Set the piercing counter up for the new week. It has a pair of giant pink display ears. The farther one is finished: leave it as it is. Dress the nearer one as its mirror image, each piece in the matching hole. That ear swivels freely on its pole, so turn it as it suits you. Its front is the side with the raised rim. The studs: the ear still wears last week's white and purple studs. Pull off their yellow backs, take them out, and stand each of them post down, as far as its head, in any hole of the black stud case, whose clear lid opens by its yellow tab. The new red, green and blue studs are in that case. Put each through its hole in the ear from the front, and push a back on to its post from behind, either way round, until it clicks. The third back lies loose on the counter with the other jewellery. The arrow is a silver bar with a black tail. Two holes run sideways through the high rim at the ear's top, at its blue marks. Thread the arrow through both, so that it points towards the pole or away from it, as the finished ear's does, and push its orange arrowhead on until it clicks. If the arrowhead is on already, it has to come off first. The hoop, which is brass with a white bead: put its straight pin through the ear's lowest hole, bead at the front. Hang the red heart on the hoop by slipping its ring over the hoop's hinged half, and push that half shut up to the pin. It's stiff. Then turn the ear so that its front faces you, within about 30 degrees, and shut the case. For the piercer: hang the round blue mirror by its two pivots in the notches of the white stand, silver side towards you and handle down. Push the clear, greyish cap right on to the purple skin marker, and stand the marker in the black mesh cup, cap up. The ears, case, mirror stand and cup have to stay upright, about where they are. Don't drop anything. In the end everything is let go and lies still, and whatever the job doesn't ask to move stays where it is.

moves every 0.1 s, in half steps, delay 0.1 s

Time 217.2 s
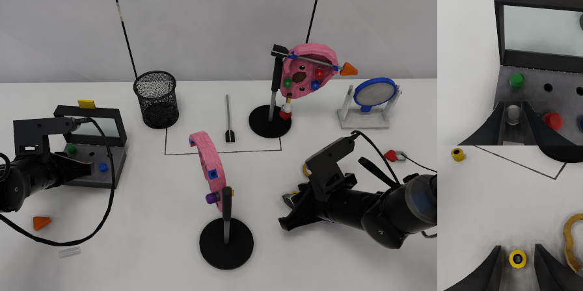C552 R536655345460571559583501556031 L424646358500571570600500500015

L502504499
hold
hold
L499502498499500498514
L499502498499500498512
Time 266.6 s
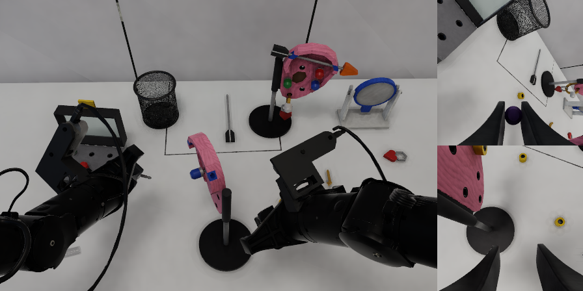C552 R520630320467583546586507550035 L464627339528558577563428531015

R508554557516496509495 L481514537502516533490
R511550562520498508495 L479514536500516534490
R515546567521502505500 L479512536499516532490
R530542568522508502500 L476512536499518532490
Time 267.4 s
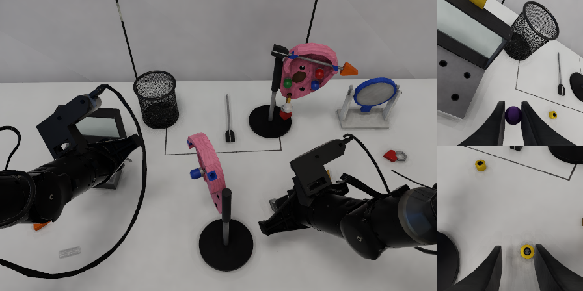C552 R529648338467573559588503547031 L455629351520563575587454516015

R500496509507500501500 L448518548497524545490
R497496504 L446518547497524545490
R497496504 L443518542494524544490
R496498502 L447516537494522540490
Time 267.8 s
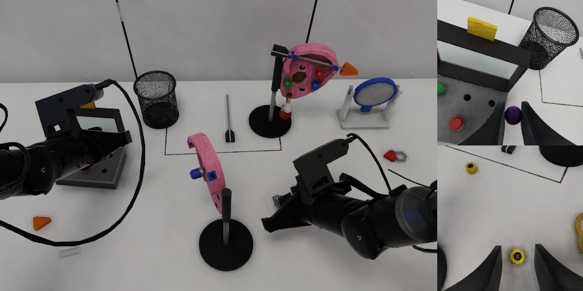C552 R530648340467572562589501546031 L446631359513567573597475505015

L458516527495520532490
L469522519494514523490
L480528513495510516490
L485530510495508512490
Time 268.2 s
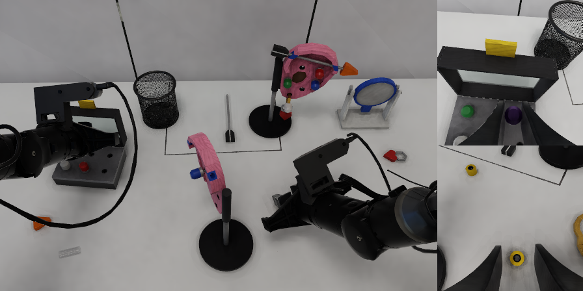C552 R530648341467571562589501546031 L439633364509569571600492495015

L489526508496506509490
L490520510499504507490
L490516512500504504490
L491514514501504506490
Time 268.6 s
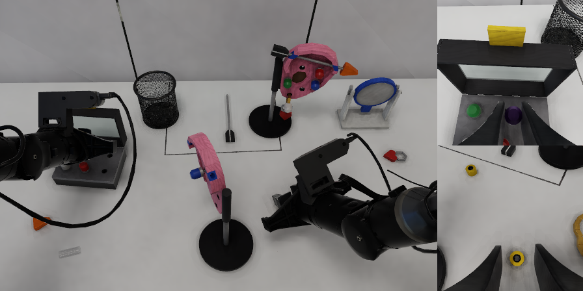C552 R530648341467571562589501546031 L436637364508572569600497492015

L491514514500504504490
L493510513
L494506510
L498502510
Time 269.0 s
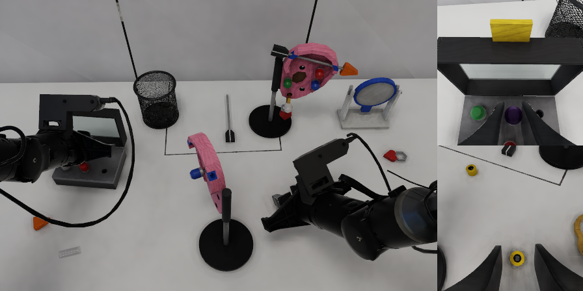C552 R530648341467571562589501546031 L435639365508572569599500489015

L500500509
L500500509
L499500507
L498500505
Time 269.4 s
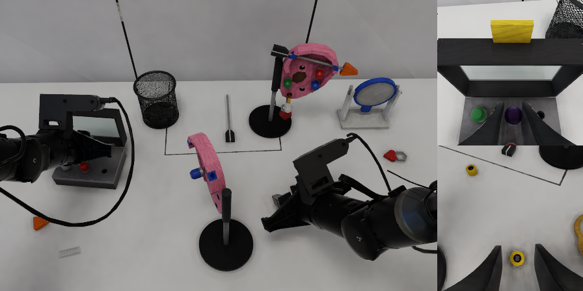C552 R530648341467571562589501546031 L435639365508572569599500489015

hold
hold
hold
hold
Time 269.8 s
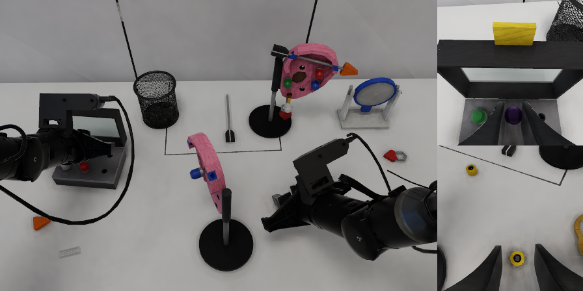C552 R530648341467571562589501546031 L435639366507572569599500490015

hold
R499510503
R497518504 L499500503
R497522504
R496518505
R496512505
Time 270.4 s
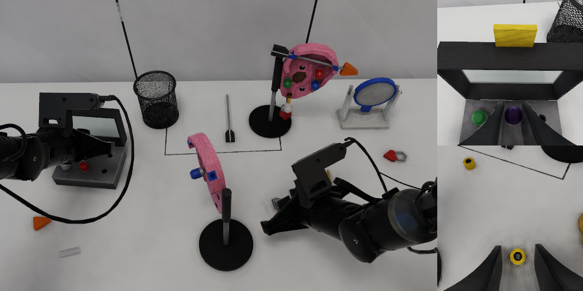C552 R530652340467571562589501546031 L435639366507572569599500490015

R496512505
R497512506
R497514506
R497508506
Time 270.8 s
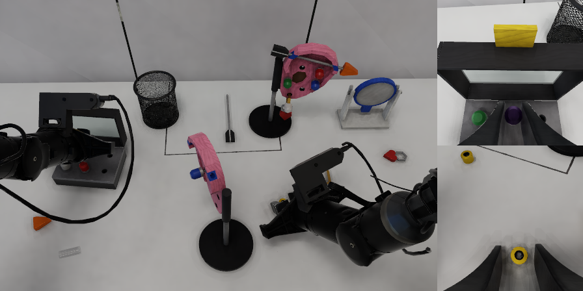C552 R530655340467572562589501546031 L435639366507572569599500490015

R497500506
R497500504
hold
hold
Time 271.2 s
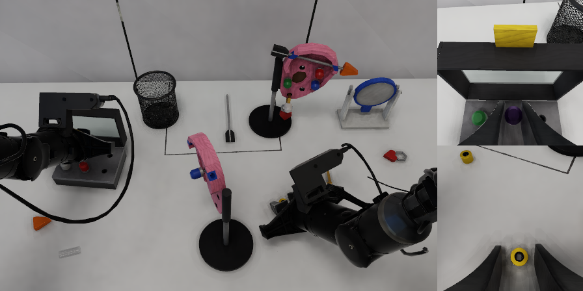C552 R530655341467571563589501546031 L435639366508572569599500490015

hold
hold
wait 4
L500508500
L500516500
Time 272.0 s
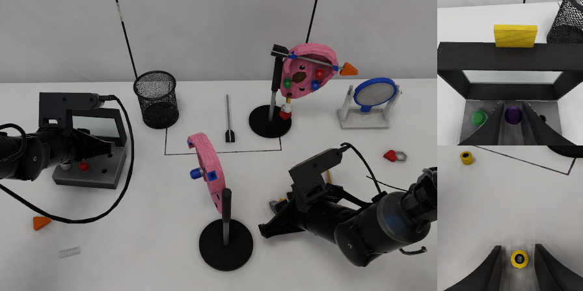C552 R529655341467571563589501546031 L435639366507572569599500490015

L500520500
L500520500
L500520500
L499520498
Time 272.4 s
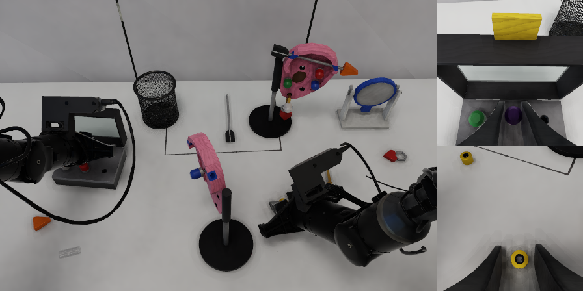C552 R529655341467571563589501546031 L435642366507572569599500490015

L499520498
L499518498
L499520498
L499522498
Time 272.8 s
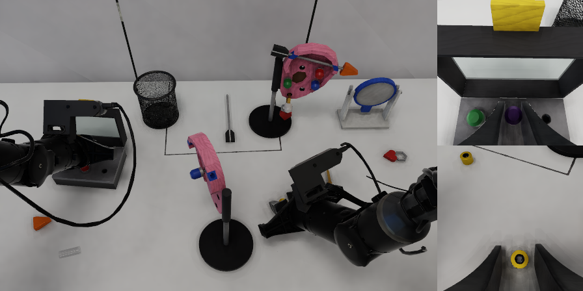C552 R529655341467571563589501546031 L435644366508572569599500490015

L500522496
L500510496
L501502497
L500502496
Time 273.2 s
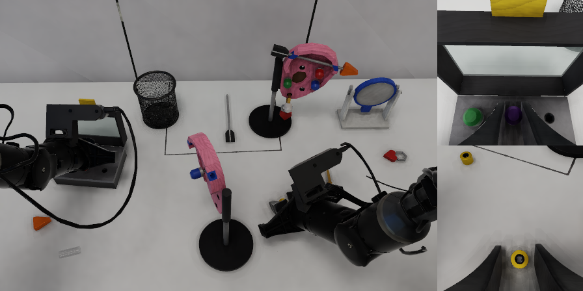C552 R529655341467571563589501546031 L435647367508572569599500490015

L500502496
L500502496
hold
hold
hold
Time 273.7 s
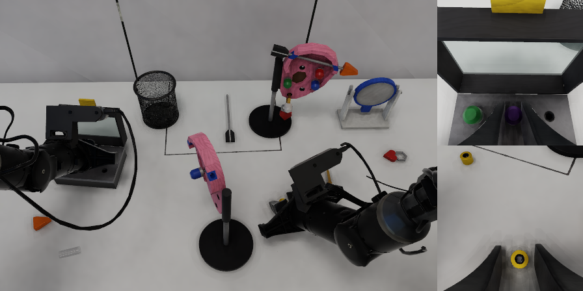C552 R529655341467571563589501546031 L435647366508572569599500490015

hold
L500500500499500503514
L500500500499500503512
L500500500500500500508
hold
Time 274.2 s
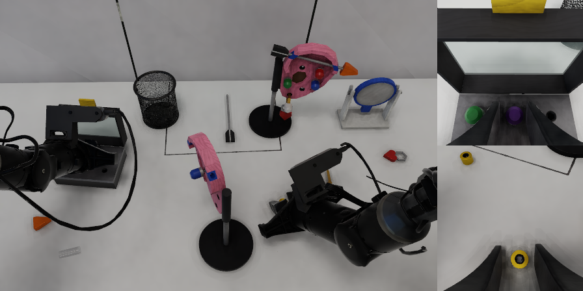C552 R529655341467571563589501546031 L434647366507572570599501489026

hold
hold
hold
hold
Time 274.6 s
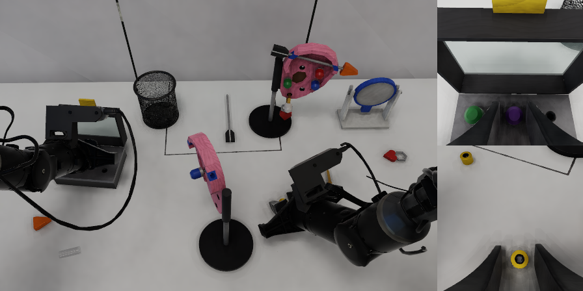C552 R529655341467571563589501546031 L434647366507572569599500490026

L489466501
L477430503499498498500
L470442503500494500500
L468466508502492499500
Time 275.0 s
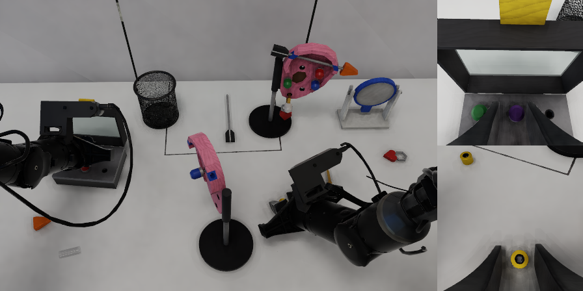C552 R529655341467571563589501546031 L433642366508572569599499490026

L473492505501492502500
L477500503500492500500
L480502504500492500500
L480506504500492500500
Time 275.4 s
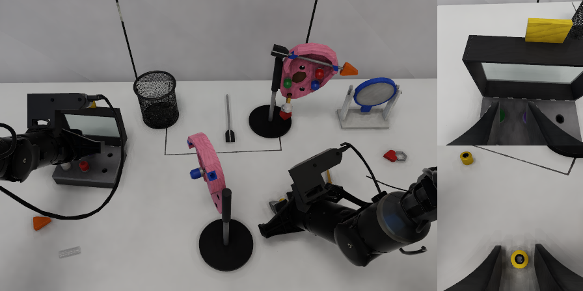C552 R529655341467571563589501546031 L429640366505572570600499494026

L480508504500494500500
L482508505501494502500
L489504506
L494500506
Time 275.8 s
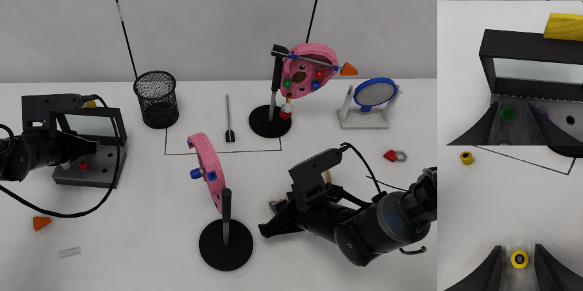C552 R529655341467571563589501546031 L426641366502572569600499498026

L497500504
L497500504
L497500504
hold
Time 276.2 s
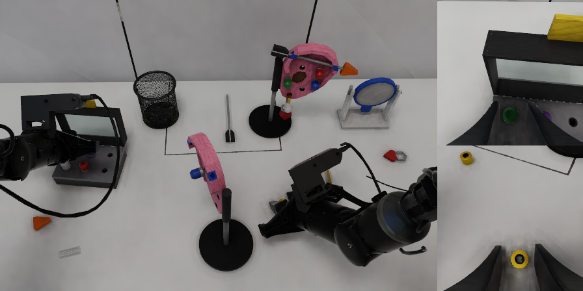C552 R529655341467571563589501546031 L426641367502572570600499498026

hold
hold
hold
L499508503
L499516503
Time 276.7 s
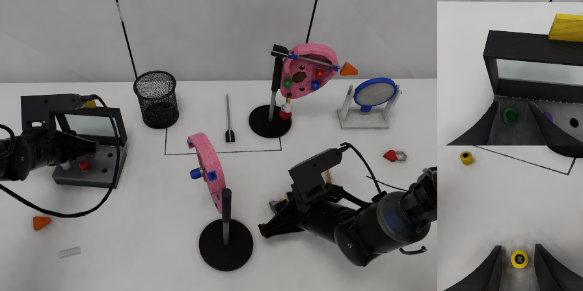C552 R529655341467571563589501546031 L426642367501572570600500498026

L499520503
L498514501
L500512500
L500514500
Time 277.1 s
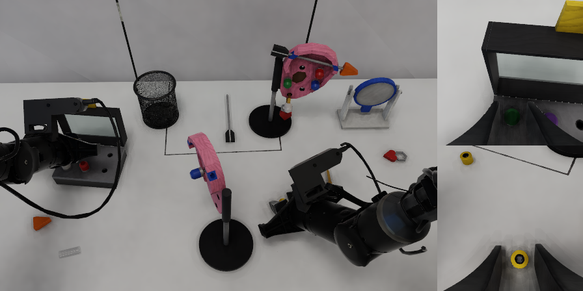C552 R529655341467571563589501546031 L425644367501571570600500499026

L499518498
L499520498
L501514497
L503508496
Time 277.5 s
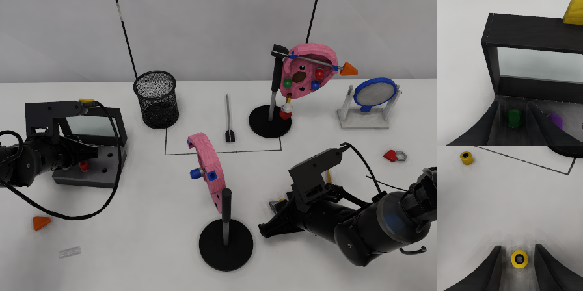C552 R529655341467571563589501546031 L425647368501571570600500499026

L502504495
L502502495
L502504495
L503504496
hold
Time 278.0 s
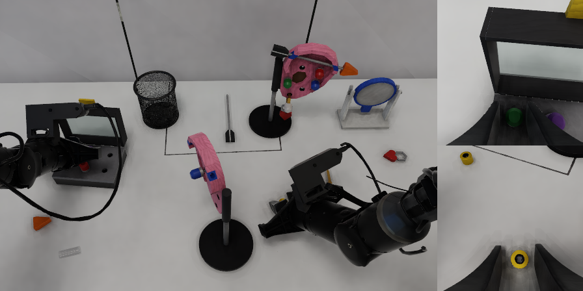C552 R529655341467571563589501546031 L425647367501571570600500499026

hold
hold
R500500500500498500469 L500500500499500498475
R500500500500498500469 L500500500499500498475
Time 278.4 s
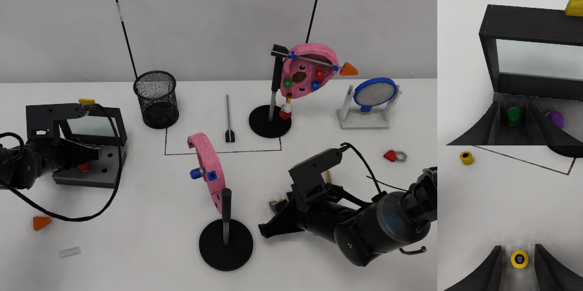C552 R529655341467571563589501546024 L425647367501571570600500499020

R500500500500500500484 L500500500500500500487
R500500500502498499485 L500500500498500501487
R500500500502498499485 L500500500498500501487
R500500500500500500485
